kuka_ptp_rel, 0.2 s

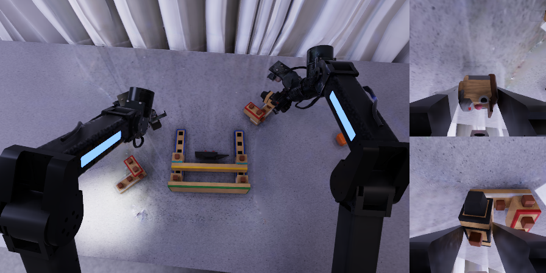R joints -3 148 131 -51 -20 -44, 580 -218 73, 34 34 -88, -70 71 0, 35. L joints -10 128 84 -23 -17 -34, 493 220 44, 42 24 -88, -47 88 1, 48. Camera 150 -6 709, 42 3 -91, 2 -100 -2

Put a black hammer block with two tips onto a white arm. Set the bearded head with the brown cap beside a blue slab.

R: PTP_REL {A1 0.35, A2 0.44, A3 0.29, A4 0.06, A5 0.29, A6 0.98}
R: GRIP(17.1)
L: PTP_REL {A1 -1.11, A2 0.57, A3 0.07, A4 -0.26, A5 -1.08, A6 -2.10}
L: GRIP(34.4)
